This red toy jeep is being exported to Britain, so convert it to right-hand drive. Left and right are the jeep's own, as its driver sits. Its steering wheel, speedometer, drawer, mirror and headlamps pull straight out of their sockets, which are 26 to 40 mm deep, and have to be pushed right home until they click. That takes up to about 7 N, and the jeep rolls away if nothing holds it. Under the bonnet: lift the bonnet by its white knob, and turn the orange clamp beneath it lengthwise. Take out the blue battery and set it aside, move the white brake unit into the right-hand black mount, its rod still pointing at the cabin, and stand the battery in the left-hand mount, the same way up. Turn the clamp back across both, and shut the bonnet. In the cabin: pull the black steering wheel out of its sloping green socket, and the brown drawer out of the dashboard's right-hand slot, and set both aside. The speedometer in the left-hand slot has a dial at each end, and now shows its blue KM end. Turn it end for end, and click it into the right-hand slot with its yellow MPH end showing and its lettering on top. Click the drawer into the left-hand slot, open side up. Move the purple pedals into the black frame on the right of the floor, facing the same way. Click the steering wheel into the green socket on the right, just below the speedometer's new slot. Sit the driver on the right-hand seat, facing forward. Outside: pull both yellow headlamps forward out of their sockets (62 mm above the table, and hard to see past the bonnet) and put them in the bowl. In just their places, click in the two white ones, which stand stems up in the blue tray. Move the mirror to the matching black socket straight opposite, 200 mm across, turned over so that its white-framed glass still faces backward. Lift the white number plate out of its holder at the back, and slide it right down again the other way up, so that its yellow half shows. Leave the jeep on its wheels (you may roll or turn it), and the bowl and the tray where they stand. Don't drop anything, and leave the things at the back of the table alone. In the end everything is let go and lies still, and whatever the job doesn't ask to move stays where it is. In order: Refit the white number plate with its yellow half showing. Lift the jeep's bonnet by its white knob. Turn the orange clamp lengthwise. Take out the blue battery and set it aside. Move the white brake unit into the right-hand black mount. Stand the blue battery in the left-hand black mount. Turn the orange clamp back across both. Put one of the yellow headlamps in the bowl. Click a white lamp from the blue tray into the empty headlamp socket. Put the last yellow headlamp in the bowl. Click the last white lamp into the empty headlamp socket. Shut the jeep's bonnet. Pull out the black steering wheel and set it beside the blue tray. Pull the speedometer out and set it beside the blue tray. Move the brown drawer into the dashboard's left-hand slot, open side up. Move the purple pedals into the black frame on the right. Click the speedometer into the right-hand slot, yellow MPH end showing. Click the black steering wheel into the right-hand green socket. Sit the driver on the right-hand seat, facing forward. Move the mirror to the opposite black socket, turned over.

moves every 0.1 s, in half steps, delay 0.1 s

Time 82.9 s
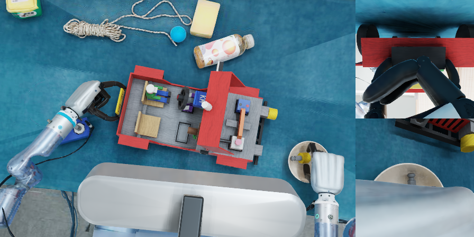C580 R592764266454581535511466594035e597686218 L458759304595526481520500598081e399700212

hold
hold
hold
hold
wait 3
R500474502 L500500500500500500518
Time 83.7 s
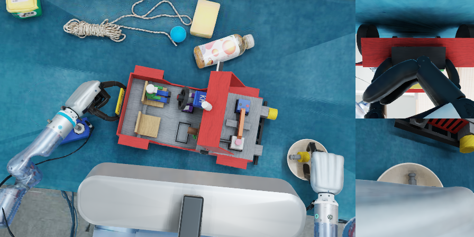C580 R592764266454581535511466593036e597684219 L458759304595526481520500598081e399700212

R500448502 L500500500500500502518
R496430500500492502507 L500500500500500502515
R487428495498486504507 L503504494500504502505
R475432490499476508505 L487490495
R462440485499468512500e524436498 L474474498
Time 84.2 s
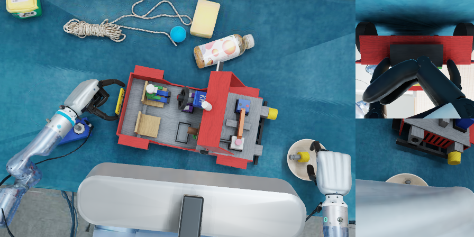C580 R589750265449580531506467594040e600675222 L456757305595525482519500598087e398699212

R458444480497464512500e524434494 L459474488505510514500
R460444478495464513500 L451482472508516521500
R477468488497478506500 L468494477505512516500
R477468488499478506500 L467502473506514518500
R464454481497470512500 L458506462508522523500
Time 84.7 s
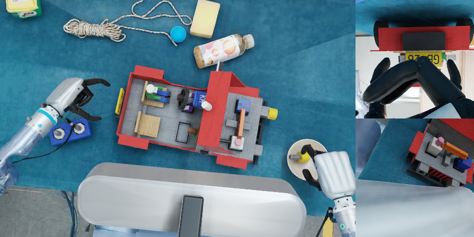C580 R580738262435574515484468593040e604661222 L446751303592534478524498597088e391692211

R477464490499480506500e508462495 L465508471506516520500
R477466490499478506500e505462493 L465514471504514520460
R466456481497470512500 L456516462508520525460
R477468488501478506500 L467516469506514518460
R475466488501480506500 L465522471504514518480
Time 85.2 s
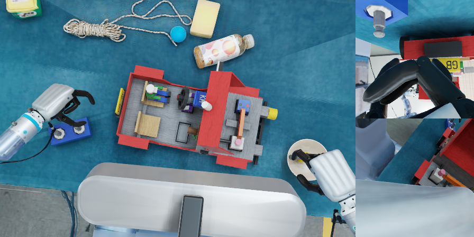C580 R572727258426568497466466588040e604652223 L435753296581551469537498593040e386686209

R464454483497472510500 L456530462506520524490
R475466490501478508500 L463524471504514518500
R471472491503478508500e500480496 L476520476503510514500
R455464486501472512500e498478498 L476522476505514516500
R465472489501480508500 L478520478503510512500
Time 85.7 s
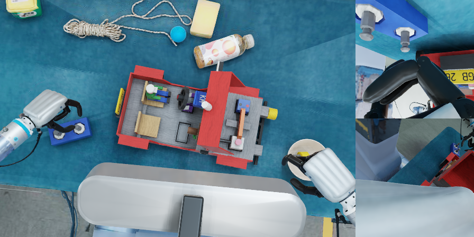C580 R565719255423561483453463580040e603647224 L428756291570562465546499589030e385685208

R459478492503480508500 L491512487501506506500
R445474489505476512500 L501508490
R449476491505478510500 L501508492
R447480491501478508500e491484509 L501506492
R437478492499474506500e485478513 L501506492
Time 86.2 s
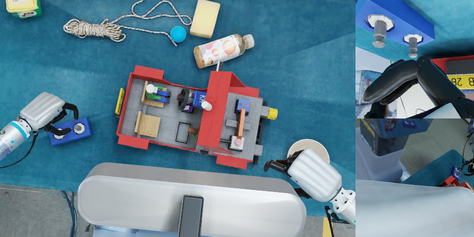C580 R552712252423555468441457568040e599644227 L425758290568564464548499588030e385685207

R439478494498476504500 L503508492
R439482496494476499500 L503508492
R433484496489474495500 L503508492
R448488499491478493500 L503508492
R448490501487478489500 L503508492
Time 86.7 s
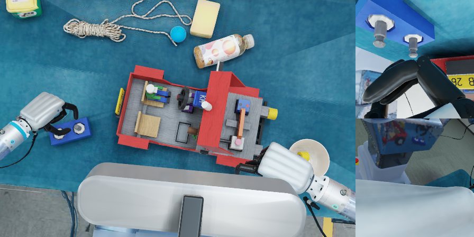C580 R536707251432553449427460556040e592636233 L425758290567564464548499588030e385685207

R438488502483474486500 L503504494
R458490502491482491500 L502502496
R458492502491482489500
R442492499483478486500
R456490502491482491500
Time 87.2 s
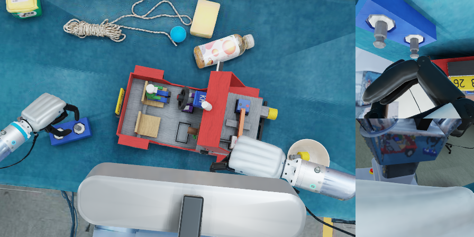C580 R524705251447550432416474547040e581628238 L426758289567564463549500587030e385685207

R458494504491482489500
R442492503485478485500
R452494500491482491500
R455506510493492489500
R444516519487496485500
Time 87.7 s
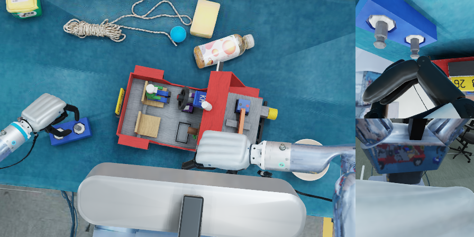C580 R512703251462546420408486536040e567622241 L426758289567565463549500587030e385685207

R434514524487496485500
R441526530491504485500
R445536535493514485500
R449540537493518485500e464504505
R451538535493518487500e466506505
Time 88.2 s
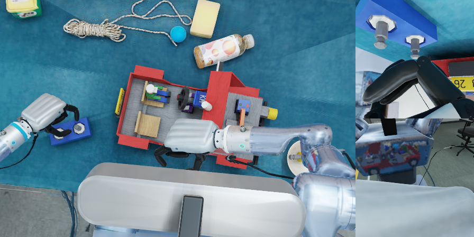C580 R497710258464542417409502541040e553622243 L426758289567565463549500587030e385685207

R457536534493518489500
R465530529495516488500
R472524523497514490500
R481514514498508496500
R485512509498506496500
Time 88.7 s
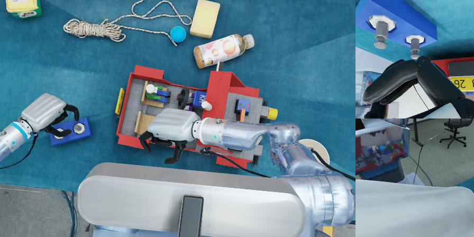C580 R488718265457542420416513552040e546623244 L426758289567565463549500587029e385685207

R485512513498506496500
R485510511498506496500
R489510509500506496500
R489508509500506496500
R491508507498504496500
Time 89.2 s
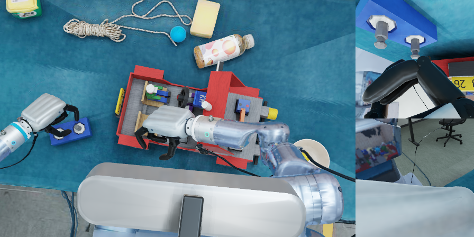C580 R485720268454542422419516556040e543624244 L426758289567565463549500587029e385685207

R491508507498504498500
R491508507500504498500
R492504505
R496500502
hold
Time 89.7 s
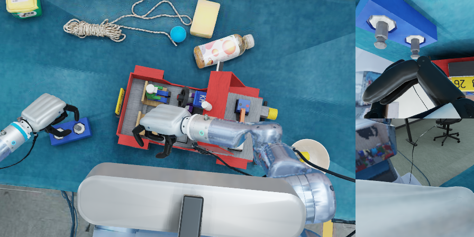C580 R484722269453542422420518558040e541625244 L426758289567565463549500587029e385685207

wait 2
L504512500
L508524497
L514530497
L516530497
L512516499500500498473
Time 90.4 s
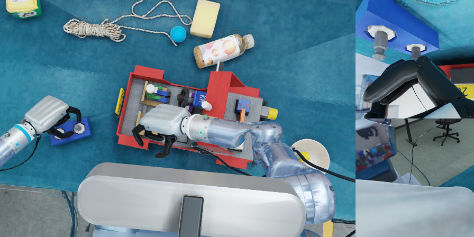C580 R483722269453542422421518558040e541625244 L427764288566565463549500587029e387688208

L508504501500500498473
L504498502500500498491
L504498502500500498491
L504498502500500500491
L504478504
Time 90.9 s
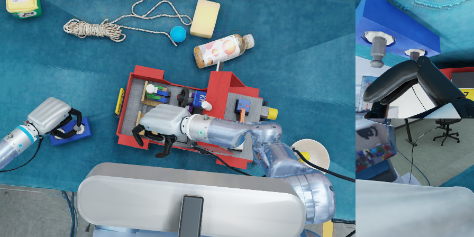C580 R483722269453542422421518558040e541625244 L427765288566565462549500587013e387688207

L502460502
L498452502
L500454502
L500472502
L500490500
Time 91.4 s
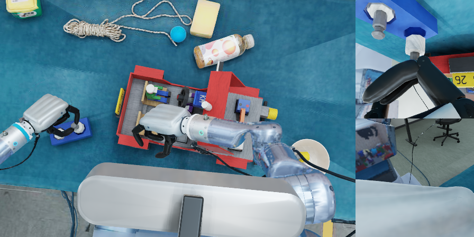C580 R483722269453542422421518558041e541625244 L428755288566565462549500587013e384683205

hold
hold
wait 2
L516490478505502493491
L532480457513504487491
L543474444515506485491
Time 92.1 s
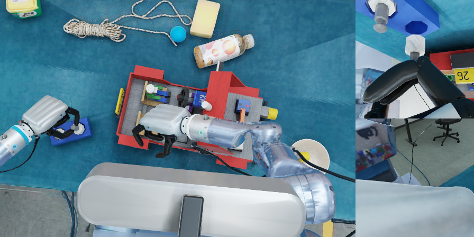C580 R483722269453542423421518558041e541625244 L430754283568564464551495586013e384683201

L543472444515506485491
L541470444517506484491
L525482468509502489491
L527480469509502489491
L536474460515504487491
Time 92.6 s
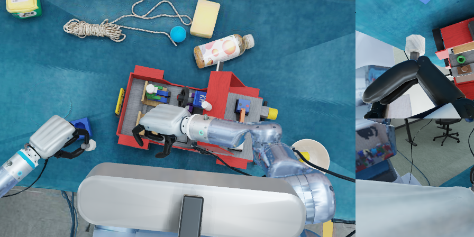C580 R483722269453542423421518558041e541625244 L438748272573561468552480583013e389688187

L547470447516506482491
L529480469509504489491
L534476479511502487491
L546468476515500485491
L559460468518502480491
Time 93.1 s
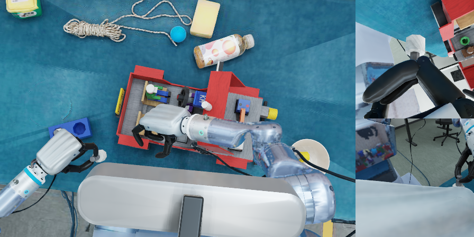C580 R483722269453542423421518558041e541625244 L447743264578556472552467579013e394691179

L574452479522500476491
L587442490523498472491
L596434499523496470491
L595436505523494472491
L581444504522494476491
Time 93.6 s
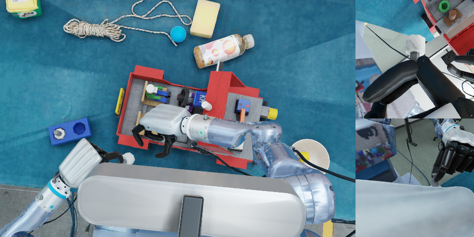C580 R483722269453542423421518558041e541625244 L467730260589543483541442570013e407699172

L569452504518496478491
L536474503509498487491e511510505
L512490501e491498507
hold
hold
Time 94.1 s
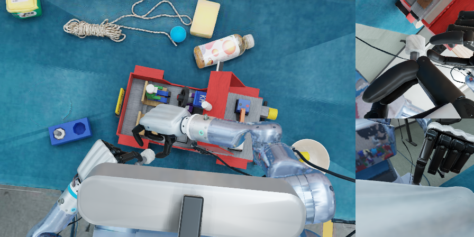C580 R483722269453542423421518558041e541625244 L477722261594533489532431565013e414703171

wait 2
R497510494502502500500
R495518488
R493518485500502500500
R495510492
R495508492502502500500
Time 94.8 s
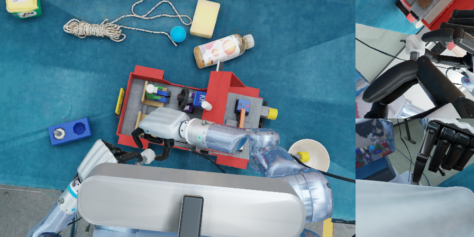C580 R483724268453544424421517559041e540626245 L478722261594533489532431565013e414703171

R495510490
R495510488
R495510490502500500500
R495512488
R495506492
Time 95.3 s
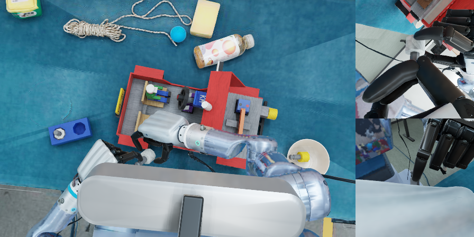C580 R482727266452546425422516560041e540626245 L478722261594533489532431565013e414703171

R498502496500500500460
R498500498500500500460
R498500496500500502476
R498500496500500502476
R498500496498500500476
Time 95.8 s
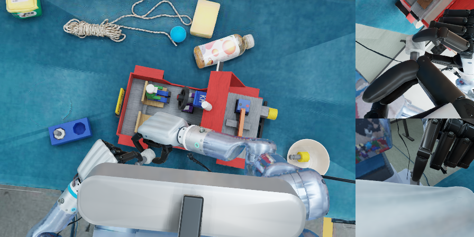C580 R482728266452547426422516560029e539627245 L478722261594533489532431565013e414703171

hold
hold
hold
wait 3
L500500500500500500521
L500500500500500500521
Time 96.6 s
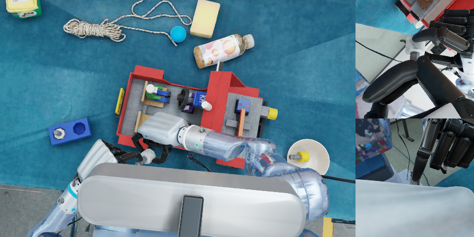C580 R482728266452546425422516560029e539627245 L478723261594533489532431565014e414703171

L500500500500500500514
hold
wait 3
L487490495
L475478490
L465474489
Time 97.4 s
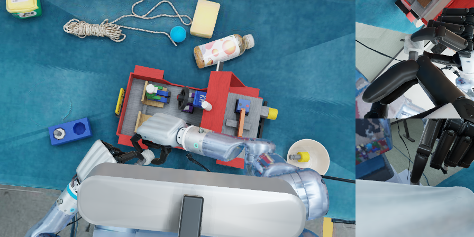C580 R481727265452546425422516560029e539627245 L476721260594533489532431565023e413703170

L465474487e463470489
L479486492e469478495
L494498497
hold
hold
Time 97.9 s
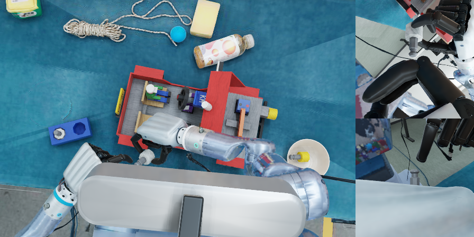C580 R482728265452546425422516560029e540626245 L471717258594533489532431565023e407698168

hold
R518476498 L490484517490498503540
R538454494500496502490 L481466534482496506540
R544440496502494502490 L476466544481494508540
R543440492500494502490 L476482548479494508533
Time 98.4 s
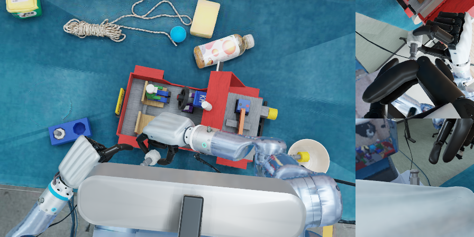C580 R488721264453545424421516559029e543621242 L469712264593534488532439572068e403694169

R541440492500494502490 L479486550477494508522
R524462496 L487492529486496505509
R528464493 L487506531488496505500
R539454490500496502490 L484518546480494506500
R548444494500496504490 L481520556479494508500
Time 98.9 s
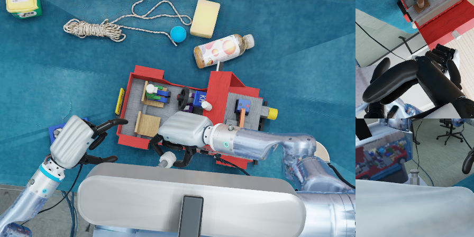C580 R497709262455544423419516557029e550613237 L464712275592536486531453583087e395690175

R528466495 L489512533488496505500
R537478492503504506490 L489520535486496505500
R555476487503508510490 L487530549481494508500
R569472488503512512490 L480538560479494510500
R537482492501506508490 L487522535486496505500
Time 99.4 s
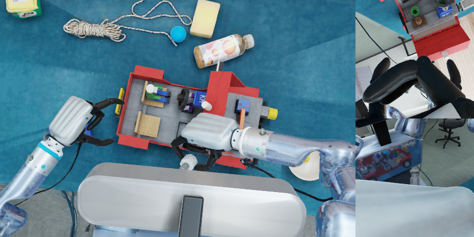C580 R510701260449543425420510560029e560610233 L461718286591539484530469590087e388687187

R539496490501510508490 L487526535486496505500
R553504485503516514490 L488536545482494506500
R565506486503522516490 L483546554479494508500
R563506488504522518490 L486552545481494508500
R563508488504522518490 L486560540483494508500
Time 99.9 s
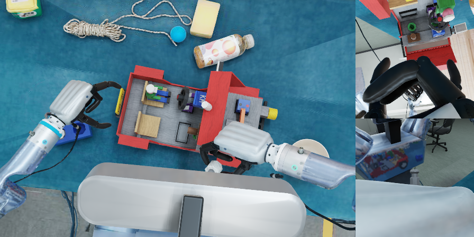C580 R522702257438540433427501568029e572613232 L458726296589541482527482595087e385685200

R561510486501520516490 L487562533484494505500
R559510482501520516490 L488566525486494503500
R563512484504520518490e569552486 L494570517488494503500
R561512484504520518490e567554482 L495570513490494501500
R563512484506520518490 L497558510492494501500
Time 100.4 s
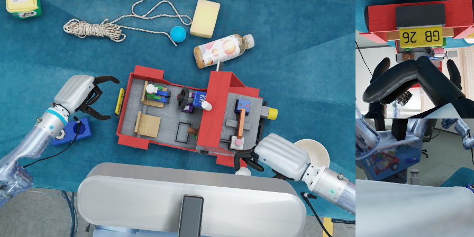C580 R538706253422532447441489580029e588624230 L455743303589543482522495597088e387687210

R565512484506522518490 L497552506492496501500
R559512484503520516490 L500542504494498501500
R555518491503522508490 L500524502
R560528496504524504490 L504506500
R556528499504524502490
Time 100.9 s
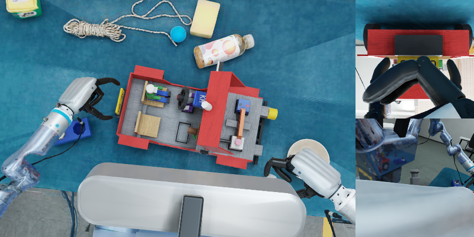C580 R555711250409525466461480590029e601638224 L454753304589542482519500598088e391691212

R541538506501522488490
R530548517500522476490
R524554522497522470490
R518552522495522470490
R516550525495520470490
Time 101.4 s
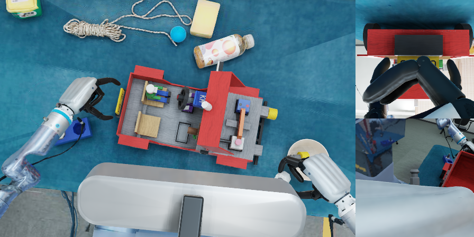C580 R563722252411541482474486596029e603641222 L454753304589542482519500598088e391691212

R516550525495520468490
R515550527497520470490
R512550525495520472490
R514552525495520470490
R514552525497520470490e494532519
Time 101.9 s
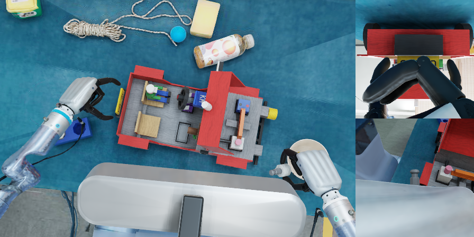C580 R568737258426567495490496599029e601644226 L454753304589542482520500598088e391691212

R512552525497522470490e490546521
R512552523495524472490
R512552525495522472490
R512548525498520474490
R505528516499512484490
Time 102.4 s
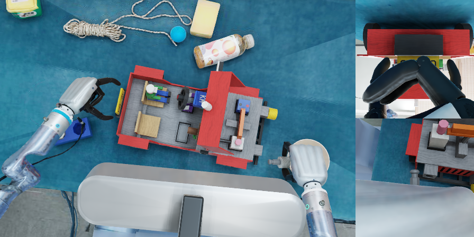C580 R571750263446584503505500600029e597655232 L454753304589542482520500598088e391691212

R505522514499510486490
R508524517500510484490
R503524516501510486490
R505518514501510488490
R503512510499506492490
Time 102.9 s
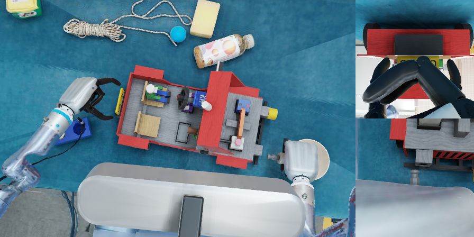C580 R573757266458591506514500599029e591665236 L454753304589542482520500598088e391691212

R499508508499504494490
R497508510501504494490
R493510511501504494490
R495510511501504494490
R495510513501504494490
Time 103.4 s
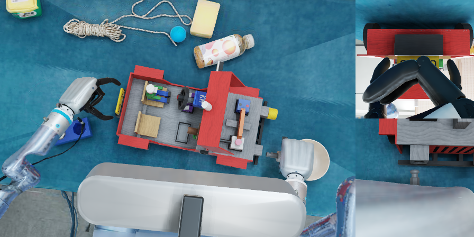C580 R573760267464593507518500598029e587669238 L454753304589542482520500598088e391691212

R497504508
R497500506
R498498504
R498498504
R498498504
R500498504
R500498504
R500498504
R500498504
R500498504
R498498504
R498498504
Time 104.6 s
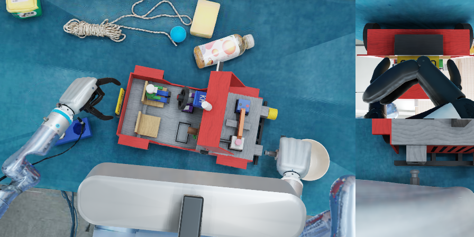C580 R572761268467594508519499598029e585671238 L454753304589542482520500598088e391692212

hold
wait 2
L506508499
L510514499
L510516499
L504510500
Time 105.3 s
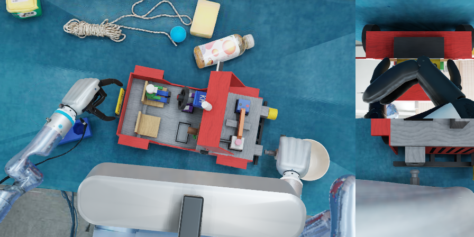C580 R572761269467594508519499598029e585671238 L456755304589542482520500598088e392693212

L504508500
L506510499
L506514499
L506514499
L504510502
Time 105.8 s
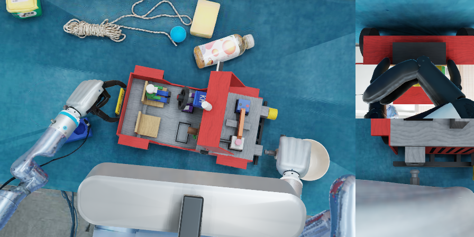C580 R572761269467594508519499598029e585671238 L458757303589542482520500598088e394695212

L502504502500498500460
L498502500500498502460
L496502500500498502460
L494502501500498500460
L494502503500500500460
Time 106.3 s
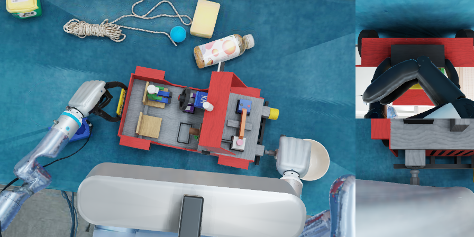C580 R572761269467594508519499598029e585671238 L459758303589542482519500598080e395697212

L494502503
L494502503
L496502500
L496502500
L496502500
L496502500
L496502500
L496502500
L496502500
hold
